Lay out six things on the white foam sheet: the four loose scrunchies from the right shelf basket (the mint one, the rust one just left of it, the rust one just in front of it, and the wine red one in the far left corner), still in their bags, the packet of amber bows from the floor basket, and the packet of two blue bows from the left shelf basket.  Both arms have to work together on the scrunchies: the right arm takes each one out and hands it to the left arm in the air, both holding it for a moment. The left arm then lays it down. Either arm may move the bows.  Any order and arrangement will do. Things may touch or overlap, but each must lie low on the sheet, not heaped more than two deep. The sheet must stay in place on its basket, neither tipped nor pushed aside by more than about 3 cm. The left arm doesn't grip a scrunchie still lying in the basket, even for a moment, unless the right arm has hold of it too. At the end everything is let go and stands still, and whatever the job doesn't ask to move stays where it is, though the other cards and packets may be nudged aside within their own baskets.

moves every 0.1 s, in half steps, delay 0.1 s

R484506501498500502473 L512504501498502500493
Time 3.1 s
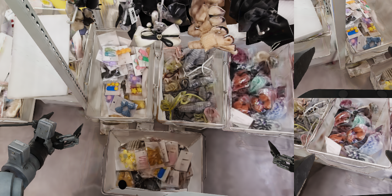C571 R603702294485559580598498519102e593655144 L442704307529556578594500465102e428658161

R468512504496500502473 L522506503496502502493
R428522509490500507481 L551508509492506503494
R399530513489500511500e521510515 L575512513488510505500e439504542
R373530516489498515500e528520522 L591512518488512505500e418506562
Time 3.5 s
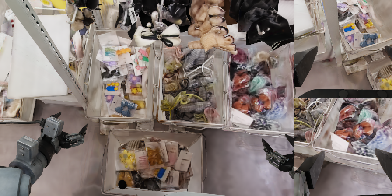C571 R595706295485563577598502518076e593656146 L447706308529561574593500463095e423658165

R365538513485498515500 L601518513486514505500
R361536517485498515500 L601518513484514505500
R361534519487498515500e617520578 L597524508482516507500e334430687
R362544505481492513500 L582528521487510509500
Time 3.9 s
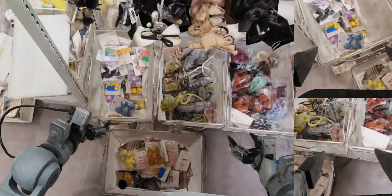C571 R570715298480569570598513515075e602662155 L466710312532569565590498457094e397653187

R364548497477492512500 L567532538489502511500
R376552480470486508500e600536654 L550538559493492512500e484534685
R381556464465478510500e589524665 L535540574495486516500e515550671
R397560457462474508500 L528550566487488519500
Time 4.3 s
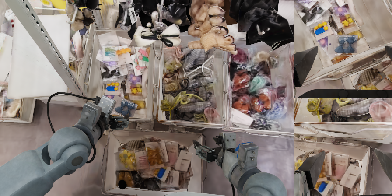C571 R543726295469579553595526516075e624668181 L477718320524577559592502461094e386654224

R401562450458472509500 L528558560483490517500
R409570458462474506500e518520651 L515574543471492520500
R420578471470478502500e495524635 L506590524457494521500e545476661
R431588486480486501500 L497586522457496521500e548456653
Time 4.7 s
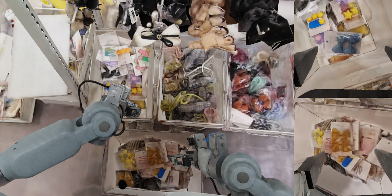C571 R520742282456588518589540524075e629675211 L483735327508592539594505467094e396660257

R442594502490492501500 L491584521459496521500
R464576502 L489560515471496516500
R478552503e493504541 L485536517483498511500e530464564
R492524505e506492538 L491518509492500507500e514474535
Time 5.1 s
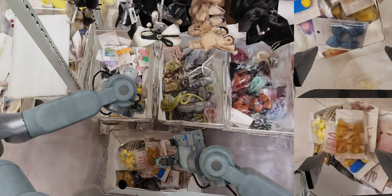C571 R511756283455588513588542525075e624680220 L483748328499599516594507467094e404653278

R502508502 L495504508
hold
hold
hold
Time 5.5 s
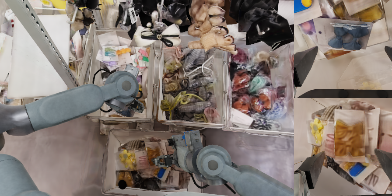C571 R511757283455588513588541525075e624680224 L482748329497599516594508467094e405651281

R496508502 L500508502
R492516503 L498518502500498500500
R484532505500502500500e496500530 L498538502498496500500
R479544509e493500541 L498554500496496498500e513490521
R482548507 L496556500e514484525
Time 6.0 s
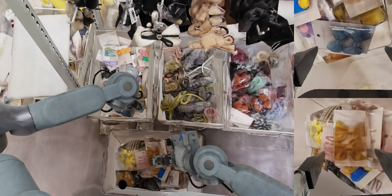C571 R508763284455588513588541524075e623680228 L483755329499599515595506469094e407652282

R482544507500502500500 L487548509498498502500
R488530505e494498530 L494534504
R494516500e504490536 L496522502
R500508498500498498460 L500510498500500500460e507482518
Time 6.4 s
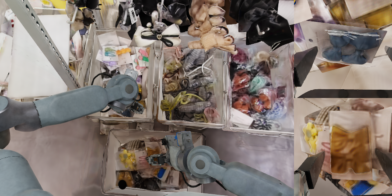C571 R505768286455588514588542523076e621681232 L481762331498599514595507469094e409651285

R502508494500498498460 L500504498500500500460e505480518
R499506488498498500460 L498500502500500502460
R497504486498498500460 L492502501500500502460
R497504488498498500460 L492500501500500502460
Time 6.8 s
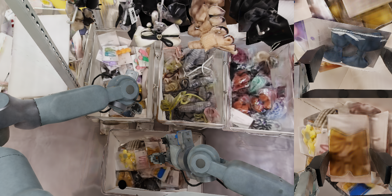C571 R506768287455588515588541523060e622680234 L482761330498599514595506469076e409649286

R497504488498498500460 L492502501500500502460
R501498486 L492496499
R503492486 L492490499
R509470487 L496466496502500500490e489460513
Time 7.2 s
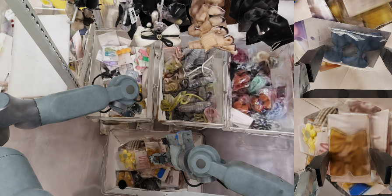C571 R507767286455588514588541523060e623678234 L482761330497599514595507470075e408647286

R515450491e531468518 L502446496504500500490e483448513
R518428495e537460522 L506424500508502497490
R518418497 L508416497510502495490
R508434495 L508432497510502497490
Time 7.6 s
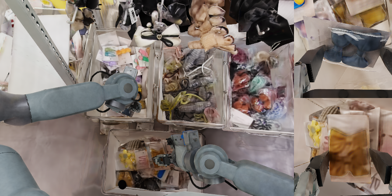C571 R510758284455589513588541523056e628674236 L482750329498598517595507470075e406641287

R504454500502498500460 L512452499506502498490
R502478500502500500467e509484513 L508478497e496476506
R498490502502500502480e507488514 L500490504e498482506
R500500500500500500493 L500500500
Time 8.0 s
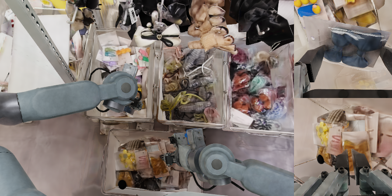C571 R511750284455588514588541523004e631670237 L483742329499598521595507470075e403637287

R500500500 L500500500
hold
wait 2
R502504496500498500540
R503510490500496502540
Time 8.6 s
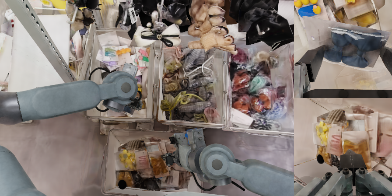C571 R511750284455588514588541523004e632669237 L483742329499598521595507470075e403636287

R511522479498494502540
R518532471496494502540e518478499
R518536467496494502534e520476501
R520536471498492502522
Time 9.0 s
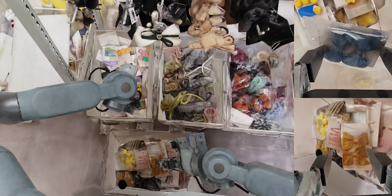C571 R513754279452587511586544526060e634667236 L483742329499598521595507470075e403636287

R515526479500494502508
R515520485
R505510490
R504504494e503492508
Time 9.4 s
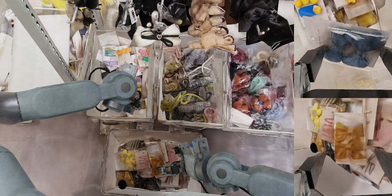C571 R515758276451586510584545529074e636665236 L483742329499598521595507470075e403636287

Re503492510
hold
hold
hold
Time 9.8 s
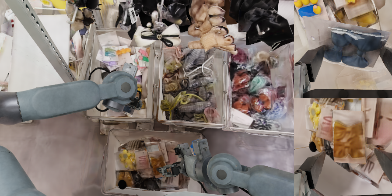C571 R515759275451587509585545529074e636664237 L483742329499598521595507470074e403636287

R498504500498498500500
R496508500
R494512504
R494512502
R494514500
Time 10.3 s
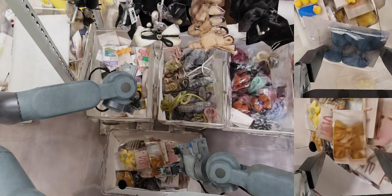C571 R514760275451587508584545530074e635665238 L483742329499598521595507470074e403636287

R496514500e497498518
R498510498e499492520
R498508502500500500500
R494510502
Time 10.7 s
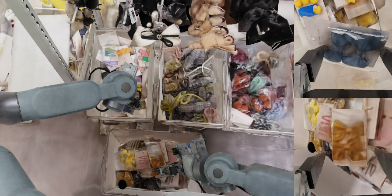C571 R514762275451587508584545529074e634665240 L483742329499598521595507470074e403636287

R494514500
R494514500
R494514498498500500500
R494514498
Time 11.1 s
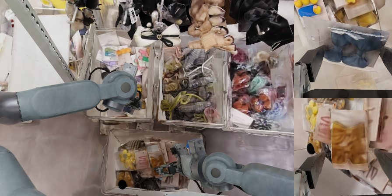C571 R512764276450586508584546529074e633666241 L483742329499598521595507470074e403636287

R496514498
R496514498e495500514
R494512500e495498516
R494512502
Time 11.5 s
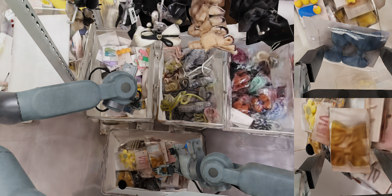C571 R511766276450586508584546529074e632667242 L483742329499598521595507470074e403636287

R494512502
R496510500
R496510500
R494512500
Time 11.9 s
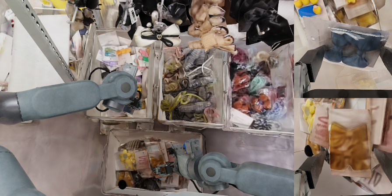C571 R510768276450586508584546529074e631668243 L483742329499598521595507470074e403636287

R496510500
R496510498
R496512498
R496510498
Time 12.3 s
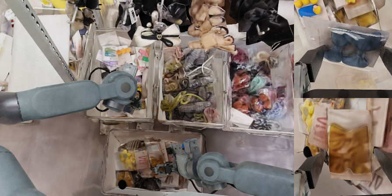C571 R509769276450586508584546529075e630668244 L483742329499598521595507470074e403636287

R500500500
R500500500
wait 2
R502498500
R504496500
R504496500500500500460
R502498502500500500460
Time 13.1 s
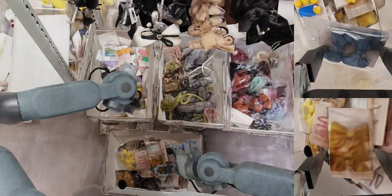C571 R510769276450586508584546529070e630668244 L483742329499598521595507470074e403636287

R500498502500500500460
R500498502500500500460
R500498502500500500460
R500498502500500500460
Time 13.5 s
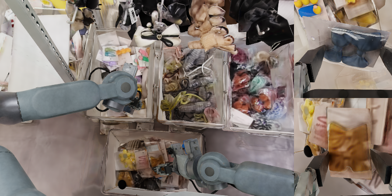C571 R510769276450586507584546529060e630668244 L483742329499598521595507470074e403636287

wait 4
R504496500
R506490500
R514470497
R518452497
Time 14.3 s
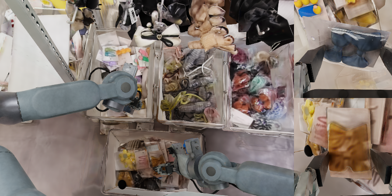C571 R511767276450587507584546528060e632666243 L483742329499598521595507470074e403636287

R518434499
R518422497
R512436499
R506454500
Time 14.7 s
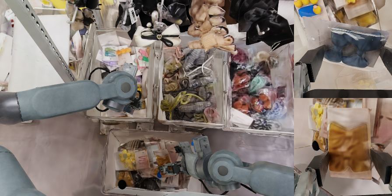C571 R516755275451587507584546528060e637660241 L483742329499598521595507470074e403636287

R502478500
R500492500
hold
hold
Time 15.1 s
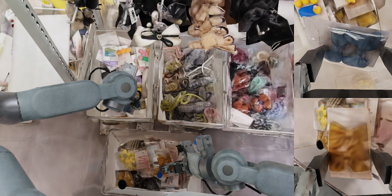C571 R516750275450586507584546529060e639658241 L483742329499598521595507470074e403636286

hold
L504486500504500498490
L506474500508502495490
L516444497515504489490
L524420492521506485490
L521408481527510480490
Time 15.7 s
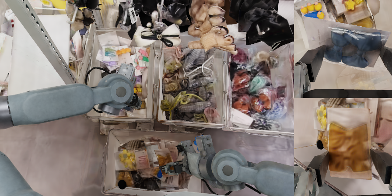C571 R516750275450586507584546529060e639658241 L483734330504596529595505469074e398633282

Re501492512 L514408469529512478490
R498492504504494500490e503486518 L484422439526514476490
R497484508508488499490 L463436418528518474490
R495460518520474501490 L435454400525518476490
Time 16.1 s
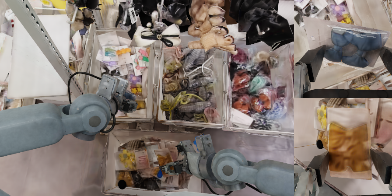C571 R516749276450586508583545532060e639656243 L482716325522584549592498461074e385624261

R494440526528462502490 L425462395521516477490
R492422537534452502490 L404470416517510487490
R491414541538446501490e515438539 L392478435514504495490
R489416545538446501490e511432547 L383478454512500499490
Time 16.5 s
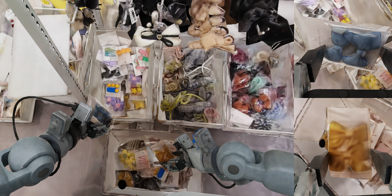C571 R514737280447584510568536564060e642649246 L465707309539570560587494450074e377603219

R491424547538446500490 L371482462510498503490e544400407
R488438555540446499490 L371482486509504507490e538420445
R484446559540446499490 L374486502507510512490
R482456563538448500490e486436561 L378482542509518515490
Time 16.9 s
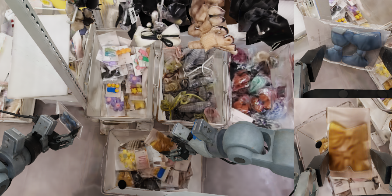C571 R512722289442581511535513593060e643637255 L441702304540566563585500447074e384586201

R480460567538448500490e480434563 L386484568505524520490
R488470561534454498490 L390480591506528524490
R490474555528460498490 L394476599508530524490e474524560
R494484534518476499490 L397476603508530524490e475528570
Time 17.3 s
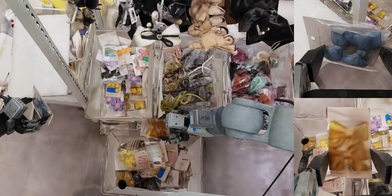C571 R508714300438578509499487599060e640627265 L420699316543570557571512431074e382588204

R499492522510488499490 L398482599504530524490
R500500504502494500490 L423486609502522528490
L442490620500516532490
L480496628496512532490
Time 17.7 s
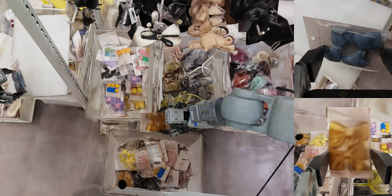C571 R508713303437577509491481598060e638625268 L402697336539578549552525418074e377598219

L495500637494506536490
Re497484508 L513498641494506536490
Re497482508 L515494643496506534490
L515494633496504530490
